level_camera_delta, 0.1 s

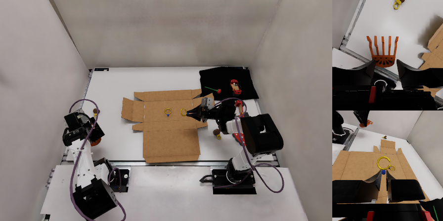R 104 795 495, -99 4 16, 15 -24 96, 10. L -389 833 379, -26 83 50, 84 -6 55, 69. Camera 946, -2 84 54, 100 2 0

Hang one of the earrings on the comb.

R491496491495501500490 L522482523507530502459
